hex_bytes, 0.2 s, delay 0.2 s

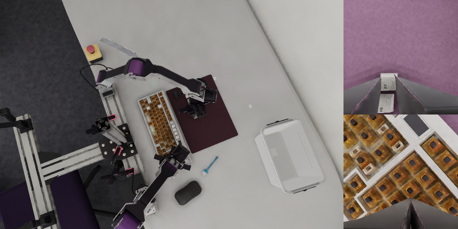R 12 1166 76, 8 96 25, 95 0 -31, 0. L 123 1180 290, 10 94 -32, -93 -3 -37, 14. Camera 1201, 0 97 24, 100 0 0

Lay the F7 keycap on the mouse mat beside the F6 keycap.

8028007F9800800800FFF800808800800800800FFF
